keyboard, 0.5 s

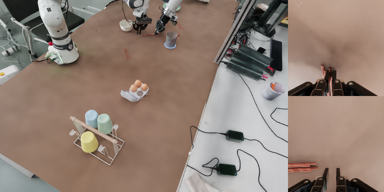R 8 837 1238, -8 100 -2, -94 -9 -34, 19. L 159 853 1273, -42 90 -14, 33 0 -94, 8. Camera 871, 5 82 58, 100 -6 0

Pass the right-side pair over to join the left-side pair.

R> d1 w1 L> a1 r1 w1 x1
